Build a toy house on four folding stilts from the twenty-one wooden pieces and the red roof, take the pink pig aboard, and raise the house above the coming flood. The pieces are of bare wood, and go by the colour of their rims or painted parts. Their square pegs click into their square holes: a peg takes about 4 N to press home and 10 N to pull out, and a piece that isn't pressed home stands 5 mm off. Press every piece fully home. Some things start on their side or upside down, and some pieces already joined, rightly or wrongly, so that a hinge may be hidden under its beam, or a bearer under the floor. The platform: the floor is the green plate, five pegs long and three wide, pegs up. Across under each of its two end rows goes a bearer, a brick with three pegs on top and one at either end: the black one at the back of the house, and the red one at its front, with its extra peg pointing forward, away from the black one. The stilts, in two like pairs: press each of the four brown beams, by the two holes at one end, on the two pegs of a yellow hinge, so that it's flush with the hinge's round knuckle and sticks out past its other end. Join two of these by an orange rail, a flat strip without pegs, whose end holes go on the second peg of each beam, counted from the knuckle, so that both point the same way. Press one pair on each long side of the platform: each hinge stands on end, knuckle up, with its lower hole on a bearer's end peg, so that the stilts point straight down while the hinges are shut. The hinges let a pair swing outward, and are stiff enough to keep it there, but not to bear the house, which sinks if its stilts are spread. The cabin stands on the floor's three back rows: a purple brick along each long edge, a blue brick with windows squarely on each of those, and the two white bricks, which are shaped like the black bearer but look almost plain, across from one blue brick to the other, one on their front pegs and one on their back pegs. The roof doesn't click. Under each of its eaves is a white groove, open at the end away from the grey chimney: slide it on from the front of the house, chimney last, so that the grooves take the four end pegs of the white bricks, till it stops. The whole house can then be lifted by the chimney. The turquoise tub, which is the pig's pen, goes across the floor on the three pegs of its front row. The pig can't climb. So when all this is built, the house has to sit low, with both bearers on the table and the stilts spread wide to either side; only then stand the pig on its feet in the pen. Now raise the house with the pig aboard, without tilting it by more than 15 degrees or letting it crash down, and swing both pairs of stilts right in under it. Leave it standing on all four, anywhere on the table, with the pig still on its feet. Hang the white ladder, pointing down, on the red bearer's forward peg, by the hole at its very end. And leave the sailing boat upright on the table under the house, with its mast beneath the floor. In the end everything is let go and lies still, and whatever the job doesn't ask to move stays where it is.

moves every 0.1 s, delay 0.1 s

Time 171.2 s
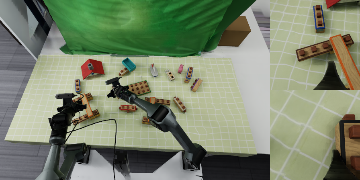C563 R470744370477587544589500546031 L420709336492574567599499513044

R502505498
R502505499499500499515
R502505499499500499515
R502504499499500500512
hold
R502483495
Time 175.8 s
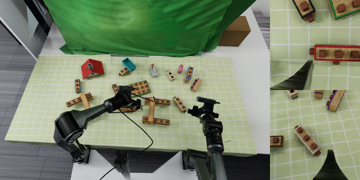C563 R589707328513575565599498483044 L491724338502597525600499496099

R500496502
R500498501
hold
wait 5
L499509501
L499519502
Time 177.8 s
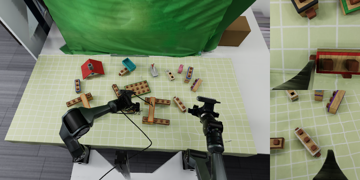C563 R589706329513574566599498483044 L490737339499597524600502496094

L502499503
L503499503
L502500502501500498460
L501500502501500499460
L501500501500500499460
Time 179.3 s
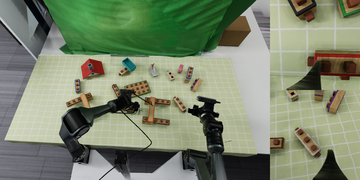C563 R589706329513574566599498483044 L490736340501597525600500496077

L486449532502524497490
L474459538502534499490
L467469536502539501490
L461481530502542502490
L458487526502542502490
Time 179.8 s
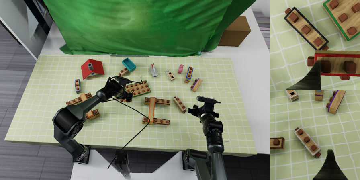C563 R589706329513574566599498483044 L481724353509597523593500462077

L455492520503542501490
L454496516504542501490
L458506507502538500490
L461515497500534500490
L473522493498523499490
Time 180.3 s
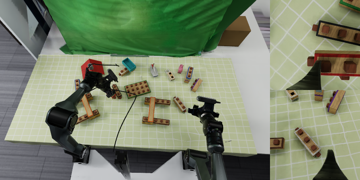C563 R589706329513574566599498483044 L460725362518597517559503419077

L483525493498514499490
L494516496499506498490
L501506499501503498490
L503499501
L503498502
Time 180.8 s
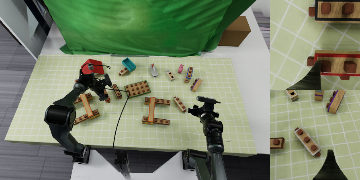C563 R589706329513574566599498483044 L453732359521597511546500411077

L503498501
L503498501
L503498501
L502498500
L501498500
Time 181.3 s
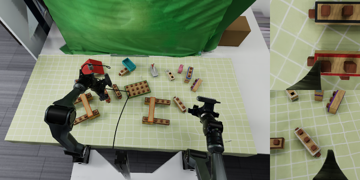C563 R589706329513574566599498483044 L454732359522597511546500411077

hold
hold
L495499497
L489500494
L485501492
L483501492
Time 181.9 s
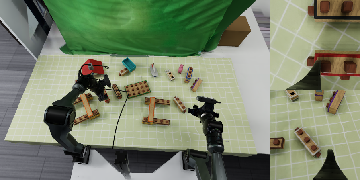C563 R589706329513574566599498483044 L452733358522597511545500411077

L484501493
L485501493500500500490
L487502494
L488502494
L490502495
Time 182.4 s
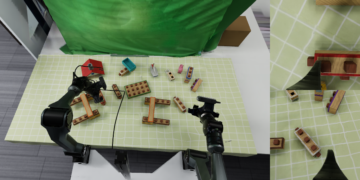C563 R589706329513574566599498483044 L446734356522597510545499411077

L492502496
L494502497
L496502498
L497502498
L498503499
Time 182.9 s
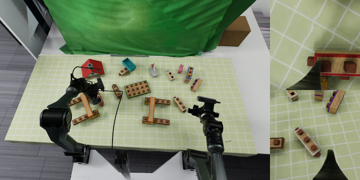C563 R589706329513574566599498483044 L443735354523597510545499411077

L498503499
L498502499
L499502499
L499502499
L499503499
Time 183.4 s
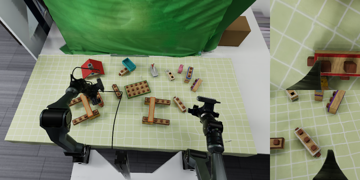C563 R589706329513574566599498483044 L443736354523597511545500411077

L499503499
L499502499
L499502499
L499502499
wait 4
L500501500499501500523
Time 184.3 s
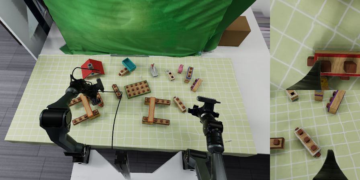C563 R589706329513574566599498483044 L442737354523597511545500411077

L500500500499501500523
L501500500500500500519
hold
L498482498
L495464496
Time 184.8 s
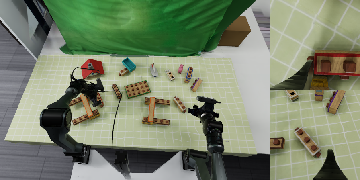C563 R589706329513574566599498483044 L442737354523597511545500411099

L510455508502502498500
L526454521504504497500
L547468531505505495500
L563482535504506493500
L573495532503506491500
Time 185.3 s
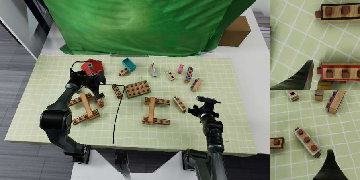C563 R589706329513574566599498483044 L451722362527595515541503409099

L578499529503505490500
L581499524503505490500
L582498522504504490500
L577498515503503490500
L571499510503503491500
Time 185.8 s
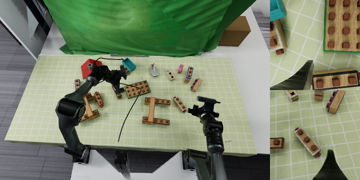C563 R589706329513574566599498483044 L484723371540590514532500405099

L552505507502501493500
L536511507502500495500
L519508506501499497500
L509502505
L505496504
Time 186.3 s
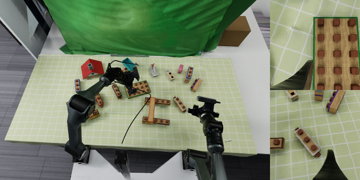C563 R589706329513574566599498483044 L501728372547588513529499404099

L503494504
L503494504
L503495504
L503496503
L502497501
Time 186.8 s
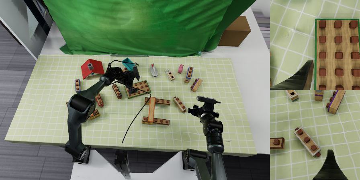C563 R589706329513574566599498483044 L501728373547587514529499404099

L501498500
hold
hold
L504508501
L507517502
L509524503
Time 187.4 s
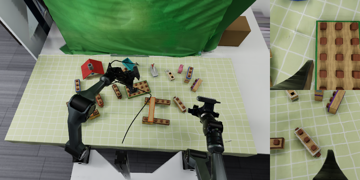C563 R589706329513574566599498483044 L502728373548587515530500405099

L509529503
L507527502
L505524501
L504519500
L502516500
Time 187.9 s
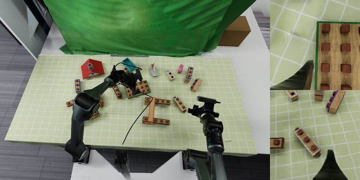C563 R589706329513574566599498483044 L506737375548586515531499405099

L501511499500501501494
L499508498500501501494
L499506498
L498506497
L498506497
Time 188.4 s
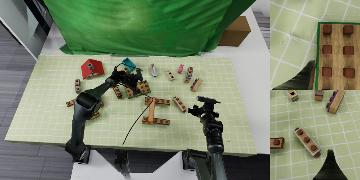C563 R589706329513574566599498483044 L507739375548586516532500405093

L498506497
L498505497499501501460
L499504497499501501460
L499503498499500501460
L499502499499500501460
L499502499499500501460
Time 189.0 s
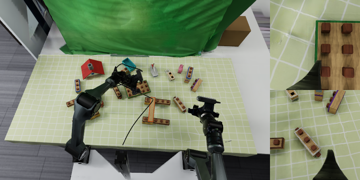C563 R589706329513574566599498483044 L507739375548586516531500405077

L499502499499500501460
L499502499
L499502499
L499502499
L499502499
hold
L499483501501501500490
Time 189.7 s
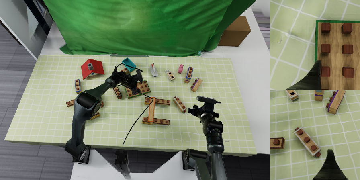C563 R589706329513574566599498483044 L507739375548586515531500405077

L499465502
L481446506505498498490
L465429512510496495490
L445428510512494494490
L430437503512493495490
